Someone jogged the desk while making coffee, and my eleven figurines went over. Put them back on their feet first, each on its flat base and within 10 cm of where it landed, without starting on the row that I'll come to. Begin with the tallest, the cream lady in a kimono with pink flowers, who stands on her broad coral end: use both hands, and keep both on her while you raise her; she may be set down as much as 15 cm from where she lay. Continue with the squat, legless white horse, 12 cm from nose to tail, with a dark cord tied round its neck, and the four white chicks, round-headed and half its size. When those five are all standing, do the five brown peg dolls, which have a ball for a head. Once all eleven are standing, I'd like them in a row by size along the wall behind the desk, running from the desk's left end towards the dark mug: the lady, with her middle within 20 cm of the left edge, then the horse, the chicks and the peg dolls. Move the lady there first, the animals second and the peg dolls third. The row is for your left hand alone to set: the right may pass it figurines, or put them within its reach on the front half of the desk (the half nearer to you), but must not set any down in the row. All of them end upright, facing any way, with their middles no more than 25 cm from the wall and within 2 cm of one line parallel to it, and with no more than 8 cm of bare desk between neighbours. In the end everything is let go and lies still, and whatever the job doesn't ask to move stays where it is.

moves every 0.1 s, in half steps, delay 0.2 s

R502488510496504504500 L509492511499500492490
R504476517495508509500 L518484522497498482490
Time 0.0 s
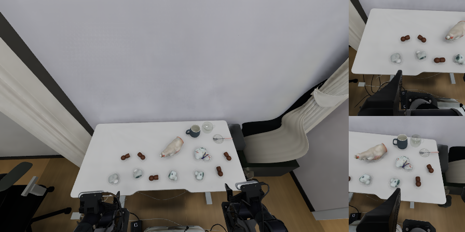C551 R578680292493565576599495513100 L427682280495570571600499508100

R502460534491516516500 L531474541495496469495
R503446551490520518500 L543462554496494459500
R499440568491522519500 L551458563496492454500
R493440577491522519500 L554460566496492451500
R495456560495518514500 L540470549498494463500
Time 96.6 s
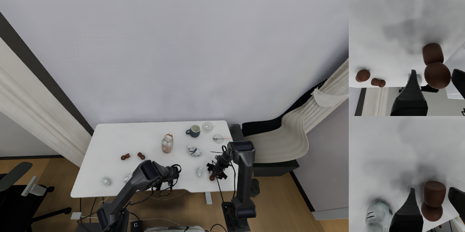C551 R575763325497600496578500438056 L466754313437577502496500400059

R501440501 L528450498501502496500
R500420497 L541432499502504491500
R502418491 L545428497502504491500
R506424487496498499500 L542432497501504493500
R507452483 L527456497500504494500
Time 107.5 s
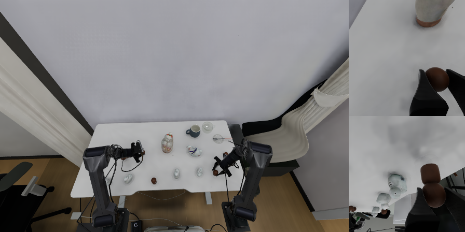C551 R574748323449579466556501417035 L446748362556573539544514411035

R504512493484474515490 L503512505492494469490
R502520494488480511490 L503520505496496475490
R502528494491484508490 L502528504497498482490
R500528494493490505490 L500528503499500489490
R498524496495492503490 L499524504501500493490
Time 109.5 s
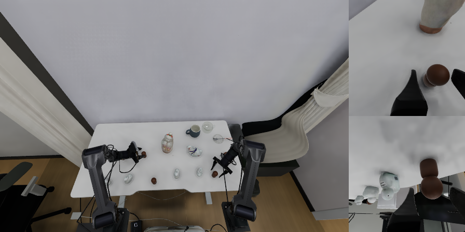C551 R576749325448572453568501427059 L442750361567563540550501414059

R525460520508506494500 L482466476
R516478512505504497500 L495482482
R509490505 L502494489
R506494505 L504496490
R506494505 L505496491
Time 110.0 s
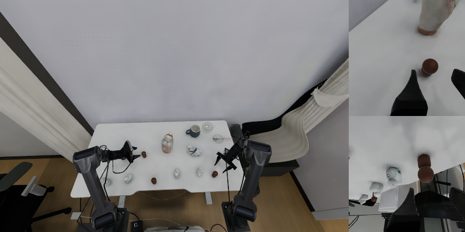C551 R580743328450575457567503426059 L438743359567562540550502414059

R506494505 L505496491
R506494505 L504496493
R503496503 L502498494
hold
hold
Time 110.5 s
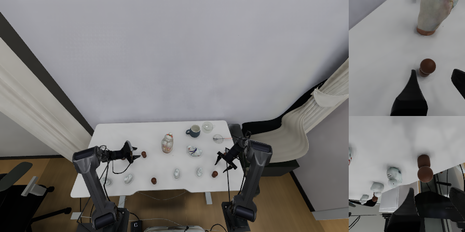C551 R581742329450576459566503425059 L438743358567563539550501413059

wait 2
R504502501504494496507 L494500500499498501507
R506504502508488488507 L489502498499498501507
R512506505514478481500 L483502495500496500500
R516510506521472476500 L474504493500494500500
R517512507524466473500 L468504491501492501500
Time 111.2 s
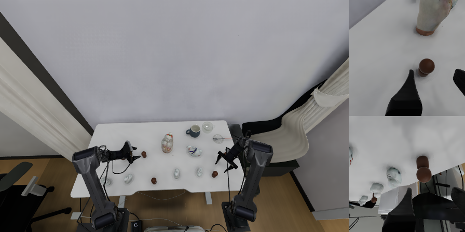C551 R583741329457581460571503430066 L437743357567563539551500414066

R518514510527464473500 L467502492501492501500
R519514512527460473500 L463502491501492501500
R521514513525460474500 L458502493501490501500
R522512514527458476500 L455502490503490500500
R521512516528456477500 L455502487503490500500
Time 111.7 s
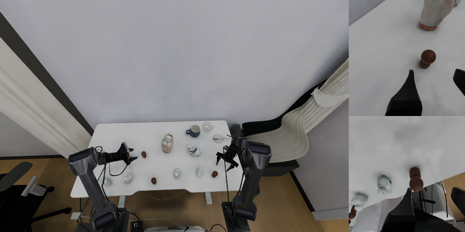C551 R587743331481592466585498448066 L430743355564563543556499417066

R522512517527454479500 L455502487503490500500
R521512519529454480500 L457504486501490501500
R522510520529454483500 L455504487503490503500
R522510520529452483500 L455504487503492503500
R523510523529452485500 L455504487504492501500
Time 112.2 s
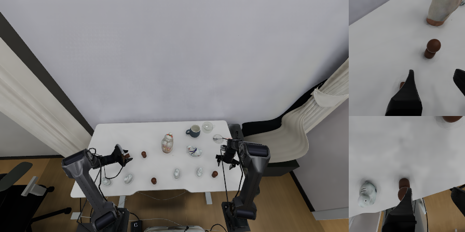C551 R591744333501598479595493470066 L422744352561563548562500422066

R521510524530452487500 L455504487504490501500
R521510527532452491500 L457506486504490501500
R522510530534450492500 L458508484501490501500
R523510531535452496500 L457510486501490501500
R527510529535454499500 L457512486501490501500
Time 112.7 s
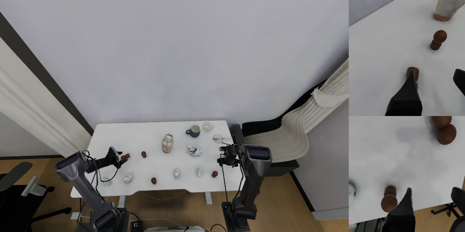C551 R597746336513599499599487498066 L412744350557562554568502426066

R529510531537458506500 L458514484503492500500
R529510531539460510500 L459516485503492500500
R527508532542464516500 L458518487504492501500
R526512528542464519500 L455518490503492503500
R521514527541468523500 L457522494503494503500
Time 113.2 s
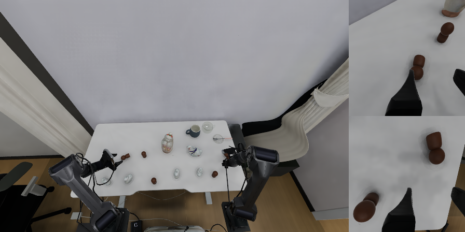C551 R605748341507596526597487520066 L404745347552562559573503432066

R517512523537472525500 L462524498503494503500
R505508518528478520500 L473520497
R504504520527482518500 L486522501
R504502522527486518500 L493520505
R507502522527488518500 L496522507500502500500
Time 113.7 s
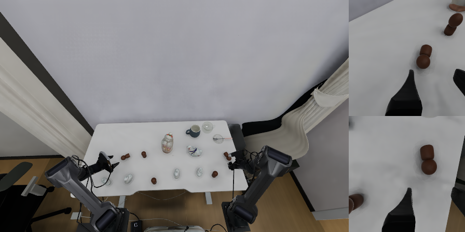C551 R610750344490588546594494532066 L398748346549562561576504435066

R504502520524488516500 L496520510
R504502517522488514500 L498520511
R504500517524486516500 L501520508500502500500
R502500515524488516500 L503520508
R498498514518490510500 L501516508
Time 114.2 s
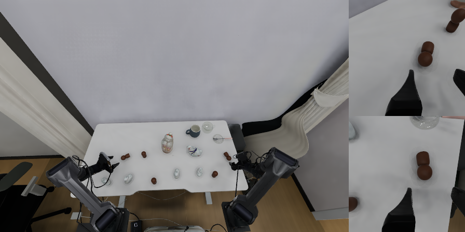C551 R613751346477579557593500537066 L398751346550562560575504434066

R494498510510494506500 L501512508
R492496509507494504500 L499508507
R491498508506496502500 L499508507
R491498508506496502500 L498506506
R492498506506498502500 L498508506
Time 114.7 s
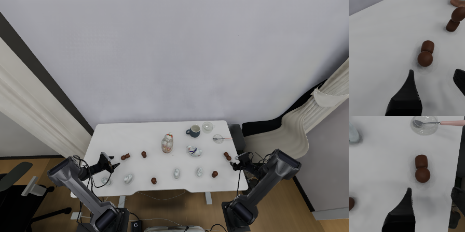C551 R614751347474576560592500539066 L398752347551562560575503434066

R495498506506498502500 L499506504
R496498504 L500504503
hold
hold
hold
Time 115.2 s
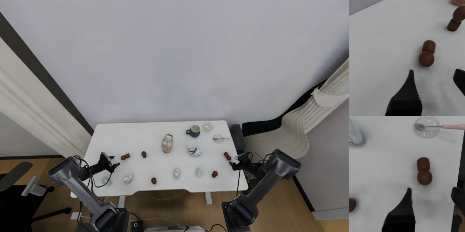C551 R612751348472574561591501541066 L398753347551562560575504434066

hold
R495516514 L511514512499502499500
R490532529 L523526526497504497500
R484544539 L532536536496504496500
R479546545 L535540539496504496500
R478542540 L530538535
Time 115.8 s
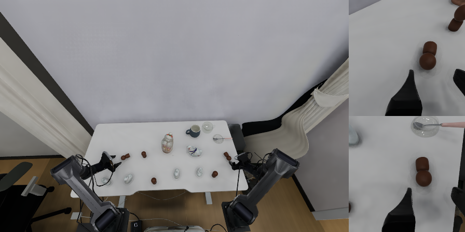C551 R612755351473574562592501540066 L402756351553561559573503431066

R482536535 L524534530
R485526526 L515526522
R487518521 L510520516
R492508512500500500460 L503512508499498501460
R493504507500500500460 L500506503497498503460
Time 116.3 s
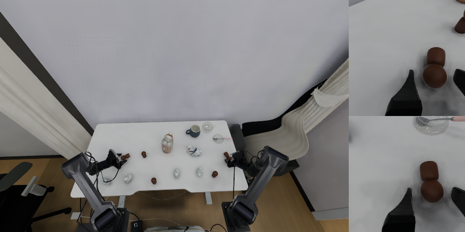C551 R609763357473574561592501540066 L407762356554561558572501431066

R495500503500498500460 L497504500499498501460
R495500503500498500466 L497502500499498501466
R495500503500498500466 L497502497499498501466
R495500503500498500466 L497502497499500501466
R496478499499498499490 L497482495499500504490
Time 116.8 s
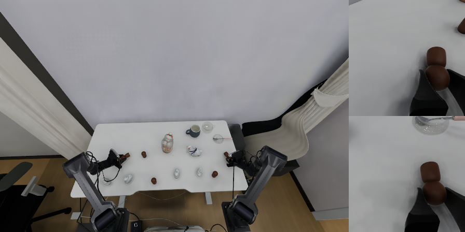C551 R609763357473574562592501539035 L407763357554561558573501431035

R498454496497498495490 L495462493
R501446493490492484490 L497448495495500517490
R499448489484488473490 L501442499492502527490
R498470487485490478490 L504460498493502523490
R498488487489496488490 L504478498495502512490
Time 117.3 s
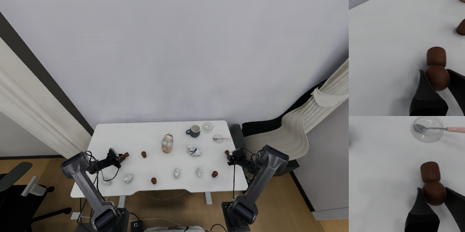C551 R610756358477577559590495543035 L406757357548567557572506431035

R499498489494500495490 L503492497
R501500487 L501496496
R501498490 L503494497
R501496493 L503494497
R501498496 L503494497
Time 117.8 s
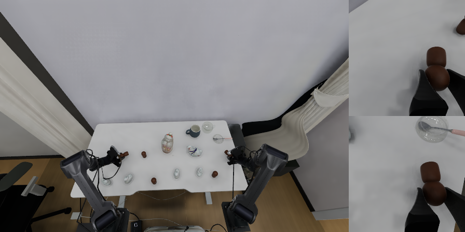C551 R609754357479580556589492545035 L406755357545571555571509430035

L501496499
hold
hold
hold
R501492499493494486490 L501492501498500514490
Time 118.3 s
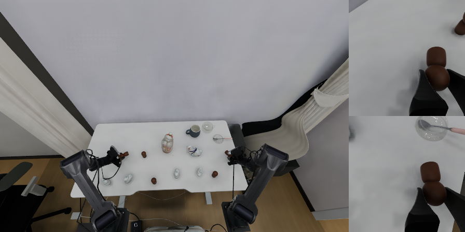C551 R609754357480581555589491545035 L407754356545571554571508430035

R504486496487488475490 L501486501495502527490
R505484494481484464490 L503484503492504539490
R505488491479484460490 L499486504493506544490
R506492490476482460490 L497490503491506546490
R508494488476482460490 L496494502491506546490
R511494488475484462490 L496496502490506545490
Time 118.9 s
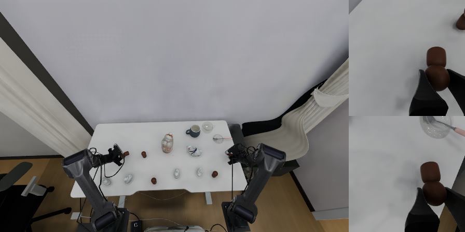C551 R610751355496590543579477557035 L408751357527583549563523426035

R512492492476482460490 L496498502489506546490
R515492498476484460490 L494498500489506546490
R516490500476484460490 L494496500487508545490
R514490499473486461490 L493496499487508545490
R515490498472486462490 L493496499486506543490
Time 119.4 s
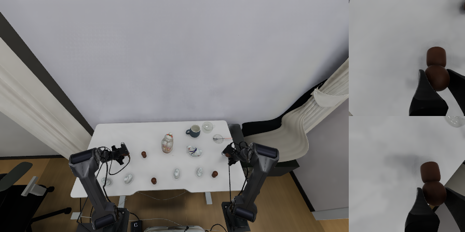C551 R610750353515595526564470571035 L408749357503591541549535420035

R517490496469486462490 L492496501487506545490
R518492495468490464490 L490494505487506545490
R516496490464492465490 L489490509486504546490
R515500489463492467490 L489490509486506546490
R513500488460494467490 L490494505483504546490
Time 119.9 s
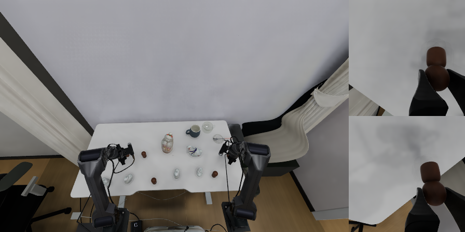C551 R612748352537592509549472583035 L409748357479592533533539414035

R512500487460496467490 L492500501482502545490
R512500487460498470490 L492504501480500544490
R512502487460502470490 L493506499480500541490
R512504487462504474490 L491508498481498537490
R512506487465506477490 L493508496482498535490
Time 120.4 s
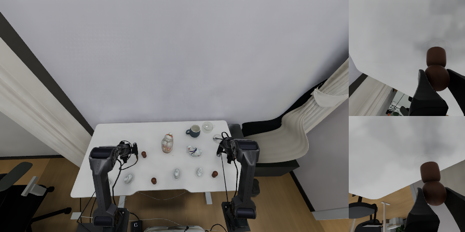C551 R614748351555583488542486590035 L409747358455586525519536409035

R509510487468506482490 L493512496483496531490
R508512488469506483490 L494516498486496528490
R506522490477506487490 L494524498490496520490
R507530493482506490490 L493530499492496515490
R505530494490504494490 L491528498495498509490
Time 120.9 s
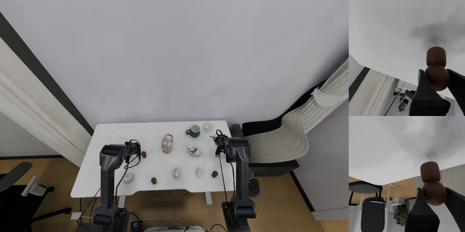C551 R615751349562573471544498590035 L409751358441579517514531406035

R505526494494502495490 L493522499498498506490
R504514496 L493512502499498507490
R504508498 L495506503
R504504501500500497526 L495502503500500506526
R504502501500500497526 L495500503499500504526
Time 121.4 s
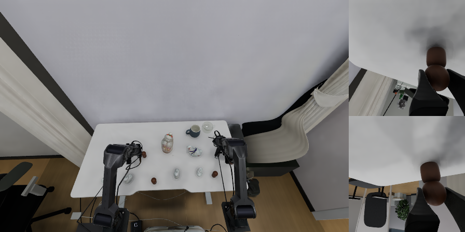C551 R615754348563571468544501590035 L408754357440578516515530406035

R504504501500500497522 L493500502499500504522
R504504501 L494502500
R504502501 L496502499
R504502501 L496502499
hold
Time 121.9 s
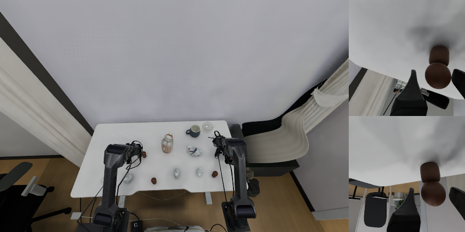C551 R615755348563571468544501590059 L408754357438577516514531406059

R493486505 L508486499
R485472508 L517472496
R472452513503498500500 L529450491
R460436518 L538432488
R457432518504498504500 L539432483
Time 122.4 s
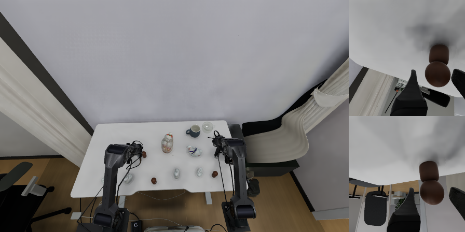C551 R614753349564570469544500590059 L410751358438576517513531406059

R460436515503498505500 L536438481
R474458509 L523462483
R485476505 L510480485
R493490502 L502494489
R497492500 L499496489
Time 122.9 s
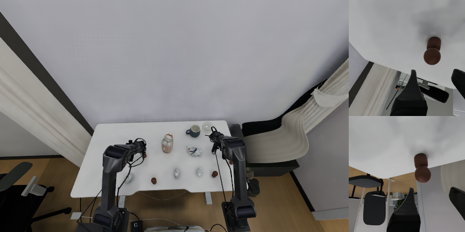C551 R607743353564572472542498591059 L416741357437576517513531406059

R497492500 L499496492
R497492500 L499496492
R497494500 L500498494
L500498494
hold
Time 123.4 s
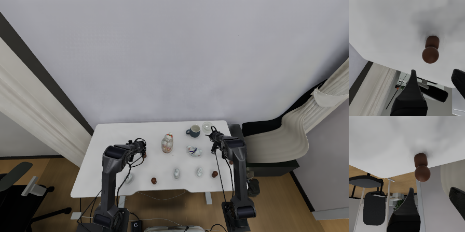C551 R607742353563572472542498591059 L416740356438577516514531406059

hold
hold
hold
L514496505502498491532
L527490508503494484532
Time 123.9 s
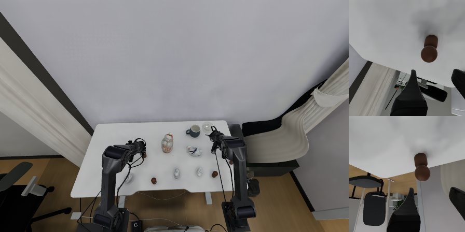C551 R607742353563572472542498591059 L416740355438577516514531406066

L548484513507490471519
L566478521510490461500
L578474529514490454500
L584470532515490452500
L586470533514490451500
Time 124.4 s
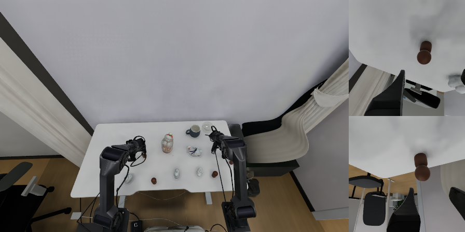C551 R607742353563572472542498591059 L423737356450586514526530408091

L586468533515492449500
L587466534515492449500
L586464536517492451500
L587462537520492451500
L584460537520492451500
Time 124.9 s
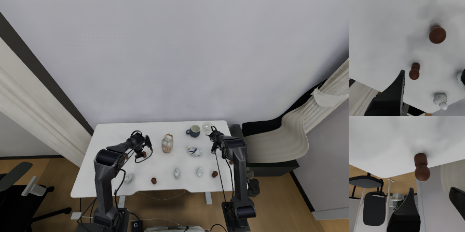C551 R607742353563572472542498591059 L441731359481597516543523413091

L586458539520492451500
L587456540520492451500
L560466535516494466500
L559464536516494466500
L566460537518492465500
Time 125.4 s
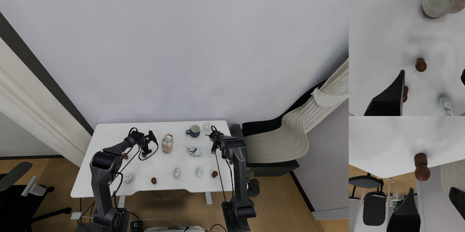C551 R607742353563572472542498591059 L456726361508597522553515416091

L556464536517494469500
L562458539518492468500
L570454538519492466500
L562458536518492471500
L565458536518492473500
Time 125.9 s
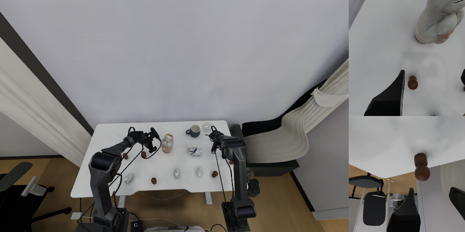C551 R607742353563572472542498591059 L467722364526592528559508420091

L560460535517492475500
L557460535517492475500
L550464531516494479500
L540468530515494484500
L531472528512494487500
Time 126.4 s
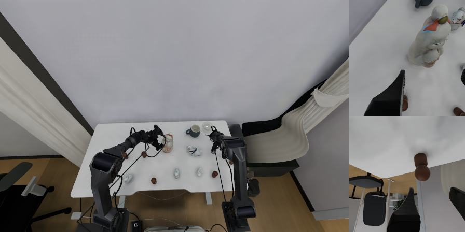C551 R607742353563572472542498591059 L480717368541584536564502423091

L527476527512494489500
L523478526511494491500
L520480523509494492500
L518482522509496492500
L518482522509496492500
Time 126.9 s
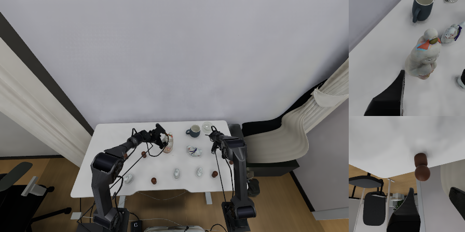C551 R607742353563572472542498591059 L485714369545580539565500424091

L515484522508496494500
L510488519507496495500
L505492518507496498500
L503494518506496500500
L501494517506496500500
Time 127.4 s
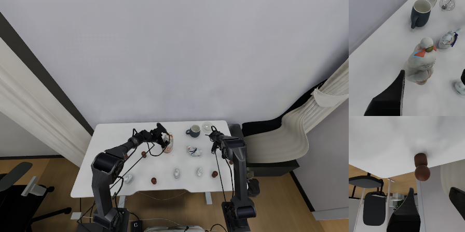C551 R607742353563572472542498591059 L487712370548578540566499425091

L501496517506496500500
L499498513
L501500508
L502500504
hold
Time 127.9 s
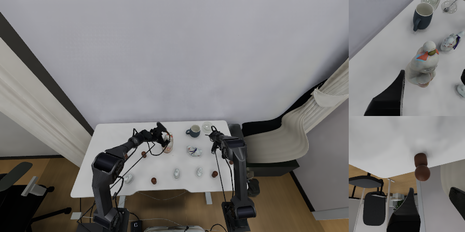C551 R607742353563572472542498591059 L487712372547577543567501426091

hold
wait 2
L510516509
L520532520
L528544525500502500500
L531550528
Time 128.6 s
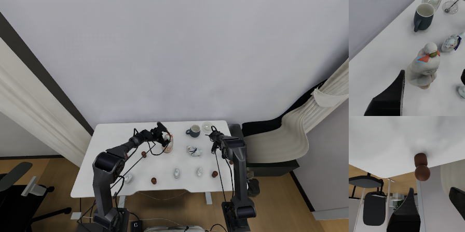C551 R607742353563572472542498591059 L488714373547577543567501426092

L528544525
L525536523
L519524517
L513518512
L507508507500500500460
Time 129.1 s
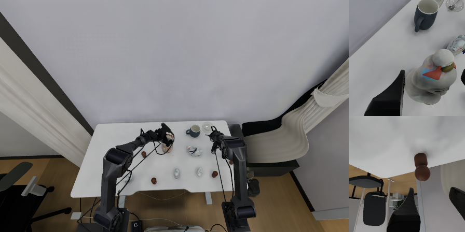C551 R607742353563572472542498591059 L494724378547577543566500425091

L502502504500500500460
L501500501500500500460
L500498500500500500460
L500498500500502500460
L500498500500502500460
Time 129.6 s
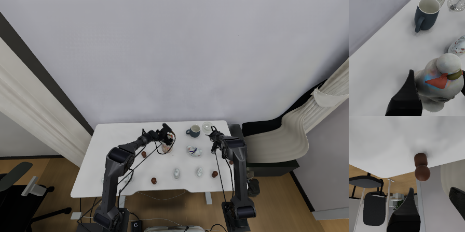C551 R607742353563572472542498591059 L495724379548577543567500425065

L499474499
L496448499500500497490
L475422502497494497490
L455396506497490497490
L436390515496482496490
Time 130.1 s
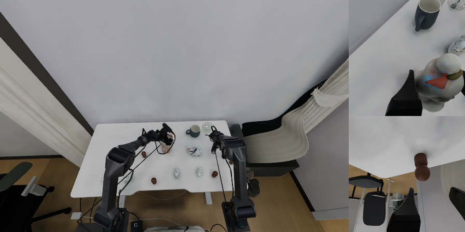C551 R607742353563572472542498591059 L493723376546580539566498425065

L420392528500476497490
L423406530503476497490
L421420526501474499490
L418428521500472500490
L425432519501474499490
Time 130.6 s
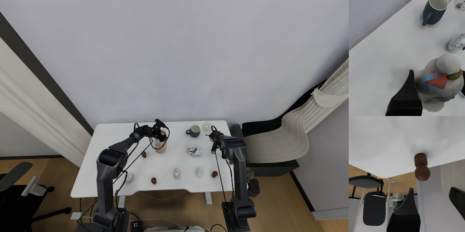C551 R607742353563572472542498591059 L480714378540583538575494435065

L420434520503474500490
L415436524503472500490
L419440522503472500490
L416442522503470500490
L414442522504470501490
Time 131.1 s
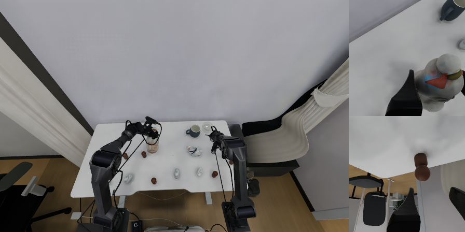C551 R607742353563572472542498591059 L465711379531587538586492449065

L420442520504472501490
L415444521504470501490
L412446521504470501490
L418446521506472500490
L413448519506470502490
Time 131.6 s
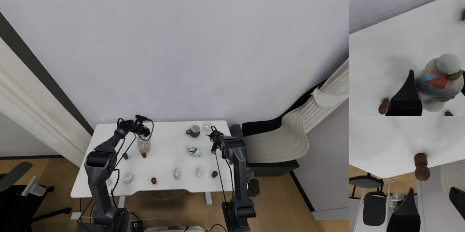C551 R607742353563572472542498591059 L449709381521590539594493466065

L415450518506470502490
L419452519506472502490
L441454515507480501490
L451458516507484501490
L457462513507484501490
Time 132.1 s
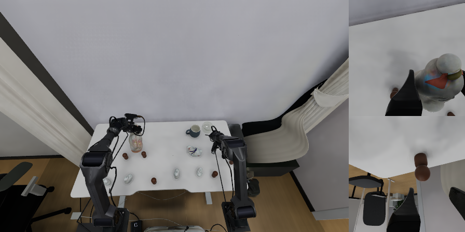C551 R607742353563572472542498591059 L433707383511591539599495484065

L460464512507484501490
L462464512507486501490
L462464512509488502490
L468464512509490502490
L471464512509490502490
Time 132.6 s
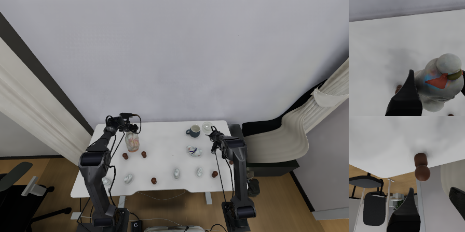C551 R607742353563572472542498591059 L428707384508592539600495492065

L472462513507490501490
L471462512507492501490
L475462510507492501490
L481464510509494502490
L486464509509496502490
